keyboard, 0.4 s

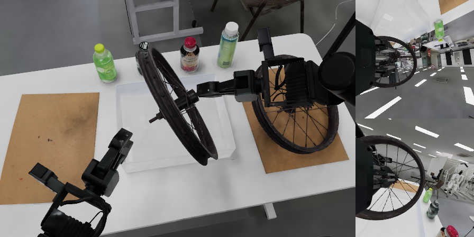R 61 613 399, -96 27 7, 28 91 31, 9. L -115 618 274, 43 2 90, 10 -99 -3, 45. Camera 892, 0 88 47, 100 0 0

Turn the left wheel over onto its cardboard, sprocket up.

R> a3 f8 s12 k11 e2 j8 x9 L> d9 r6 w1 q1 l7
